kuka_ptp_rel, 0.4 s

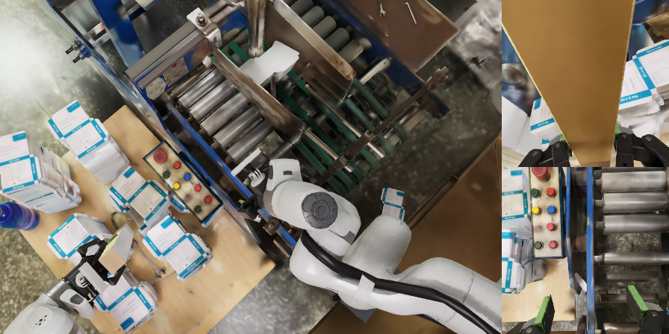R joints 7 -61 7 -161 1 127 13, 348 -236 395, 46 0 -89, 0 -100 0, 88. L joints 10 10 -8 -126 -73 109 155, 542 105 274, 6 -91 -40, -94 8 -34, 47. Camera 202 -57 1468, 17 -20 -97, -75 -66 0

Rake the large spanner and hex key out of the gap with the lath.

L: PTP_REL {A1 -0.05, A2 0.95, A3 -0.05, A4 -0.06, A5 -0.26, A6 0.43, A7 0.93}
L: GRIP(6.7)
